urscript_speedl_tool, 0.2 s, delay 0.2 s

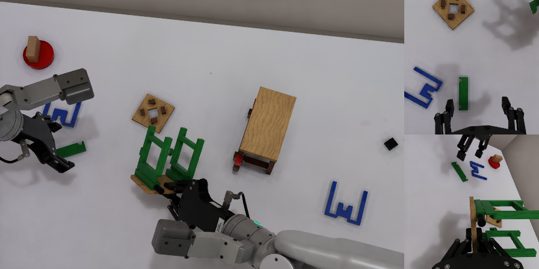R -55 885 219, -68 48 55, 25 -56 79, 7. L -247 904 302, 33 94 5, 39 -9 -92, 72. Camera 993, 0 94 34, 100 0 0

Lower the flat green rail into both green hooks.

speedl(in_tool([-0.022, -0.003, -0.070, 0.33, 0.20, 1.22]), a=5) # right
rq_move(255) # right
speedl(in_tool([-0.028, -0.024, 0.024, 0.09, -0.17, 0.08]), a=5) # left
rq_move(0) # left
